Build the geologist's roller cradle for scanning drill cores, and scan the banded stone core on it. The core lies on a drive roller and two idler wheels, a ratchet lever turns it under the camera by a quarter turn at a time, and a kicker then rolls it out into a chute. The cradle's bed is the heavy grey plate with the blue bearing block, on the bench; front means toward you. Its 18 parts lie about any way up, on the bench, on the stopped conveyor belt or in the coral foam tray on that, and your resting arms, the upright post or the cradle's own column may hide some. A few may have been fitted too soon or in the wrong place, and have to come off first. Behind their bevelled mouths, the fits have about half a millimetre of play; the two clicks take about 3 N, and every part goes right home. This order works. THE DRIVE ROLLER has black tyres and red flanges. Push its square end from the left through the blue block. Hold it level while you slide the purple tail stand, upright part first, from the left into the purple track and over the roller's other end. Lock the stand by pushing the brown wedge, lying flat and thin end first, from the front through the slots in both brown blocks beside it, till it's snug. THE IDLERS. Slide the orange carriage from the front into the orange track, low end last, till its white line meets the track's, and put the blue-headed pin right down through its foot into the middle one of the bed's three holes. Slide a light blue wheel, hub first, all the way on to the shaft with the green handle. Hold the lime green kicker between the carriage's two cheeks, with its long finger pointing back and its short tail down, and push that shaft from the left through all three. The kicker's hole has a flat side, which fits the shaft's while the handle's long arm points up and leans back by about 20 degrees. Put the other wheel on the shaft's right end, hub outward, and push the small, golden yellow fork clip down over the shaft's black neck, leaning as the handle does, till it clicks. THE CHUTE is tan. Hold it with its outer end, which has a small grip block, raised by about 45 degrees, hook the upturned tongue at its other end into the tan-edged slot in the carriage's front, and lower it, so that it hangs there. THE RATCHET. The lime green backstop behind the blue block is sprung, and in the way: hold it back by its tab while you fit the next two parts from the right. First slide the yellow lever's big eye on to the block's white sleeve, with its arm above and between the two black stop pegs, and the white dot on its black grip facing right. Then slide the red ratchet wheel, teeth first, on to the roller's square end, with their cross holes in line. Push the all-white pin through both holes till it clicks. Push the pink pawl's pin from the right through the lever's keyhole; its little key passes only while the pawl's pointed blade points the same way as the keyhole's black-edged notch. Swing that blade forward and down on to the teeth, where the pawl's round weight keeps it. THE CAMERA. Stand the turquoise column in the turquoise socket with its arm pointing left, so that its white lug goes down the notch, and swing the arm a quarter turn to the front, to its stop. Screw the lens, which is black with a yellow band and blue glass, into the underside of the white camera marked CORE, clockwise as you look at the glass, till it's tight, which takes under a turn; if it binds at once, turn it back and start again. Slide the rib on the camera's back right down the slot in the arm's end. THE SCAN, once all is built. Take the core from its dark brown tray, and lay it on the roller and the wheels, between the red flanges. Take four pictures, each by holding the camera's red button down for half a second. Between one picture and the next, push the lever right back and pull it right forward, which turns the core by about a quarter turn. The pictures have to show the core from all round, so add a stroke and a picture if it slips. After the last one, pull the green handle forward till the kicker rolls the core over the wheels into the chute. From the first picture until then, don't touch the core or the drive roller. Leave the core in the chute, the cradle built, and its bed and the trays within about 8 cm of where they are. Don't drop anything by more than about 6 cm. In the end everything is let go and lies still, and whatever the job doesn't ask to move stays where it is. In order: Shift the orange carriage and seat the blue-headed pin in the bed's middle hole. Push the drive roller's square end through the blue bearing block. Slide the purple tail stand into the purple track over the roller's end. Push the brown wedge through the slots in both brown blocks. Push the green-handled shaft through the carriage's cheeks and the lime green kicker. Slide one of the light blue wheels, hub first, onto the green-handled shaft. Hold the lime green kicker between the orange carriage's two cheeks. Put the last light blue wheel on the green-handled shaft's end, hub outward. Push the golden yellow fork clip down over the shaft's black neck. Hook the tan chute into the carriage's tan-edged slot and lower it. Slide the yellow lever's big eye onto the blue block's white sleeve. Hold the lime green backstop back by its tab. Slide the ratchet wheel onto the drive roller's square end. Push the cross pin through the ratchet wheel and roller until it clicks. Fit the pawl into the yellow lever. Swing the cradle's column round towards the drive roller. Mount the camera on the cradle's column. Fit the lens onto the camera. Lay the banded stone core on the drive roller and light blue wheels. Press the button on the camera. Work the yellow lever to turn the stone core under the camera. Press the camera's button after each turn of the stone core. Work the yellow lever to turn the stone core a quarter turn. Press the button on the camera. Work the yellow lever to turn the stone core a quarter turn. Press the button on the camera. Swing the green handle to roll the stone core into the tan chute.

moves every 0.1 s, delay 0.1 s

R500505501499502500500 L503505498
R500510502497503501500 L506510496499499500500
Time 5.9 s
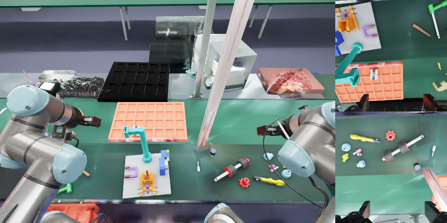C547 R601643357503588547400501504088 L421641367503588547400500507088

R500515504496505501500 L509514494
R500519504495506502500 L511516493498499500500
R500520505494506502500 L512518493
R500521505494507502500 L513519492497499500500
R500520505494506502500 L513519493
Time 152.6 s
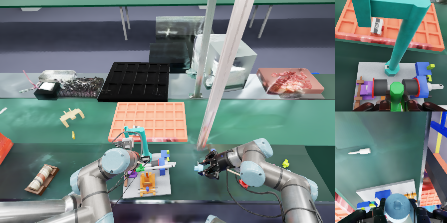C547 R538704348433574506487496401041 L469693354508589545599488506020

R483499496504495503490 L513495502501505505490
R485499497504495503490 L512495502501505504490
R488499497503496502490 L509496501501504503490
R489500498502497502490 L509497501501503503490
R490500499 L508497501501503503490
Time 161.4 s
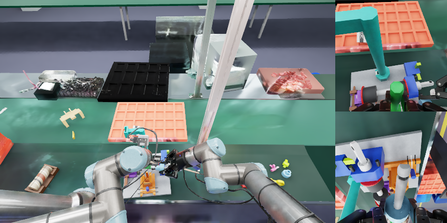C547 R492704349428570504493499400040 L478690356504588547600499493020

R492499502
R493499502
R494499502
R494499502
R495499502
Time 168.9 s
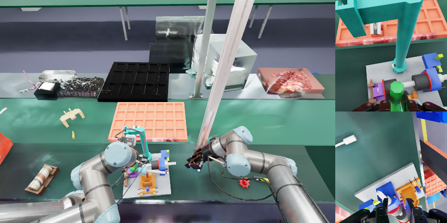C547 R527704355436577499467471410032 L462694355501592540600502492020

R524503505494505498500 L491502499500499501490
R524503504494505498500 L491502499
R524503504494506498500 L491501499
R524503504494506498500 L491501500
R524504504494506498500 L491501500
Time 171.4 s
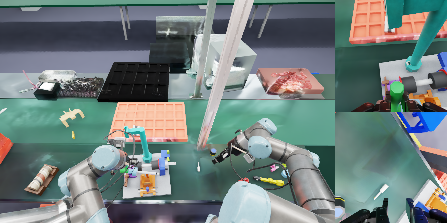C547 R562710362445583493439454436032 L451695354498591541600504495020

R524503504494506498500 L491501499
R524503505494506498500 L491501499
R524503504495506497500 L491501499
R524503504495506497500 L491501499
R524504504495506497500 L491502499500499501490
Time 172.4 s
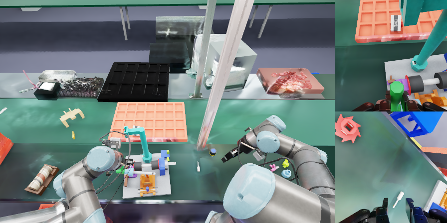C547 R576713365449585490429451449032 L446696353497591541600505497020

R524503504495507497500 L491501499
R524503504495507498500 L491501499
R524504504495507498500 L491501499
R524504505495507497500 L490501499
R525504505495506497500 L490501499500499501490
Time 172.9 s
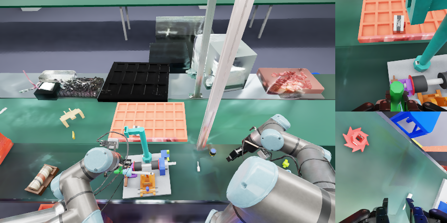C547 R584714367450586489424451457032 L444696353496591542600505498020

R525504505494506497500 L491502499
R524503505495506497500 L491502499
R524503504495506497500 L491502499
R524503504495506497500 L491501499501499500490
R524503504495507497500 L491501499
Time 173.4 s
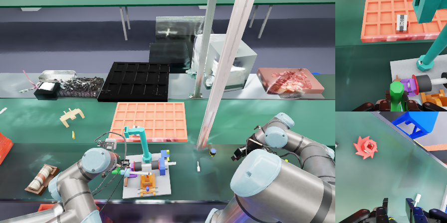C547 R590715368452587488420451464032 L441696352495591542600506499020

R524504504495507497500 L491501499
R524504504495507497500 L491501499
R524504504495507497500 L491501499500499501490
R525504505495506497500 L491501499
R524503505495506497500 L491501499
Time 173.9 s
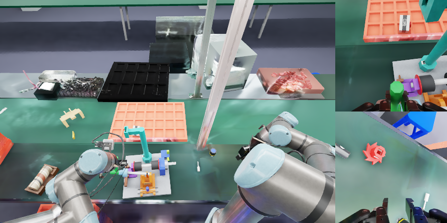C547 R598717370455588487416453473032 L439696352495590543600506500020

R524503505496506497500 L491501499
R524503504496506497500 L491502499500499500490
R524504504496507497500 L491502499
R524504504495507497500 L491502499501499500490
R525504505495507497500 L491501499
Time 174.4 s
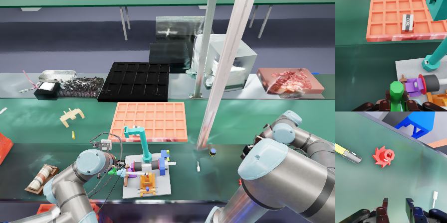C547 R604718371456589486413454480032 L437697352494590543600506500020

R525504505495507497500 L491501499501499501490
R525504505495507497500 L491501499
R523503504496506497500 L491501499
R523503504496506497500 L491502499500499500490
R523503504496506497500 L491502499
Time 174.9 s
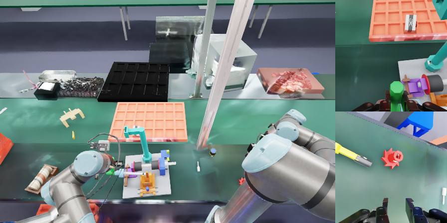C547 R612719373458590484411456489032 L434697351494590543600506501020

R524504504496507496500 L491502499500498500490
R525504505495507496500 L492502499
R525504505495507496500 L492502499
R525504505495507496500 L491503499
R525504505496507497500 L491503499
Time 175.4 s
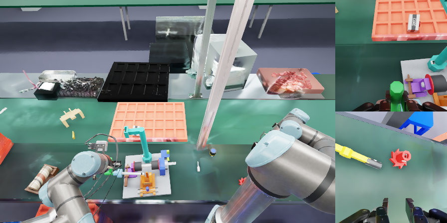C547 R620720374461590483408460497032 L432697351493590543600506503020

R524503504496506497500 L492503498501499500490
R524503504496506497500 L492502499
R524503504496506497500 L492502499
R524504504496507497500 L491503499
R524504504496507496500 L491503499
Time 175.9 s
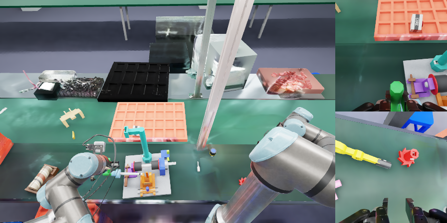C547 R626721375462591482407462504032 L430698351493590544600506503020

R524504505496507496500 L492503499501499500490
R524504505496507496500 L492503498
R525504505496507496500 L492502498
R524504505496507497500 L492502499
R524503505496507497500 L491502499501498500490
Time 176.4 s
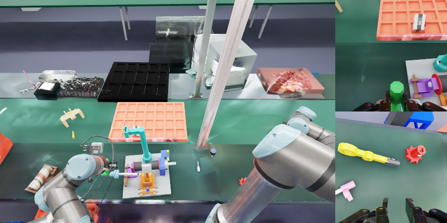C547 R633723377465592481407467512032 L428698350493589545600506504020

R524503504496507497500 L491503499
R524503504496507496500 L492503499
R524504504496507496500 L492503499
R524504504496507496500 L492502499
R525504505496507496500 L492502499
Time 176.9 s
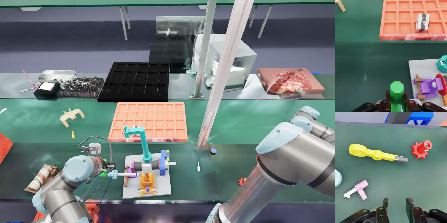C547 R640724378467592479407471520032 L425699350492589545600506506020

R525504505496507496500 L492502499500499500490
R524504505496506496500 L492502499
R524504504496506497500 L494504499
R523504504497507497500 L496505498501499499490
R524503504497507496500 L498506498
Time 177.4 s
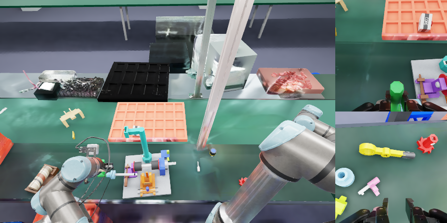C547 R647725380469592478407475528032 L423700350492589545600506506020

R524503504497507496500 L499507498
R524503505496507496500 L500507499502499499490
R525504505496507496500 L500508499
R525504505496507496500 L501508499501499498490
R524504504496507496500 L501507499
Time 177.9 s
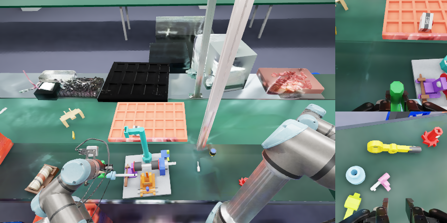C547 R655727381471593477409481536032 L423702349493588547600505507020

R524504504497507496500 L501507499501499498490
R523504504497507496500 L501507499
R524504504497507496500 L500508499501498498490
R524504505497507496500 L501508499
R525504505497507496500 L501508499
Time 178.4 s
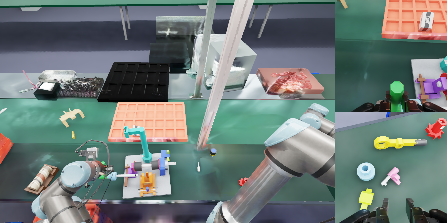C547 R662728382473593476411485542032 L424704349494588547600503508020

R525504505497507496500 L501508499501499498490
R524504504496507496500 L501507499
R523503504497507496500 L500507499502499498490
R522503504497506497500 L500507499
R521503504497506497500 L500506499
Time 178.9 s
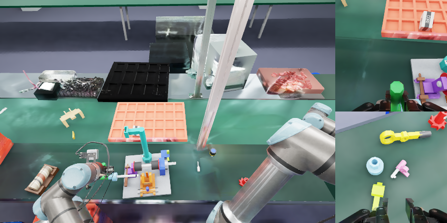C547 R669729384476594475414491550032 L424706349495587548600501509020

R519503504497505497500 L501506499
R517503503498505497500 L501505499
R515502503498504497500 L500505499501499499490
R514502503498504498500 L500505499
R513502503498504498500 L500505499
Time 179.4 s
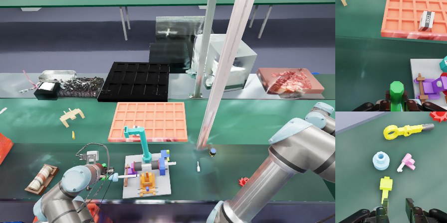C547 R674730385477594474416494554032 L424707349495587549600500510020

R512502502498503498500 L500504499
R510501502499503498500 L500504499
R509501502499503498500 L500503499
R508501502499503498500 L500503499
R508501502 L499503500
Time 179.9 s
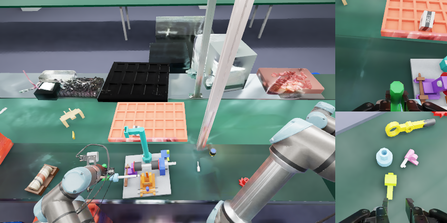C547 R677731385478594473417497556032 L424708348495587550599499510020

R507501502 L499503500
R507501502 L499503500500500499490
R506501501499502499500 L500502500
R505500501 L500502499
R505500501 L500502499
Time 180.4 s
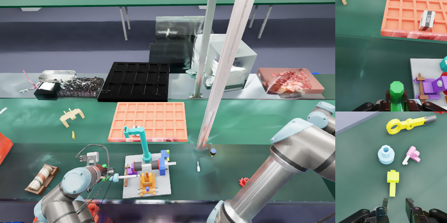C547 R679731386478594473418498558032 L424709348496587550599499510020

R504500501 L500502499
R504500501 L500502499
R504501501500501499500
R504501501 L500502500
R504501501499502499500 L500501500501499500490
